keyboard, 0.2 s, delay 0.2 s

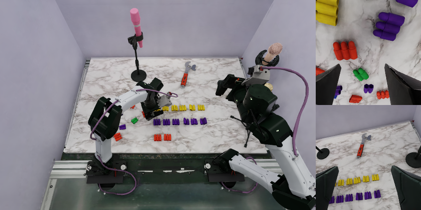R 291 544 420, 3 15 99, 98 18 -6, 87. L -54 887 462, 17 98 5, 31 0 -95, 69. Camera 947, 0 86 51, 100 0 0

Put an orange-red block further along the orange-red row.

L> a5 f12 w6 q1 l1
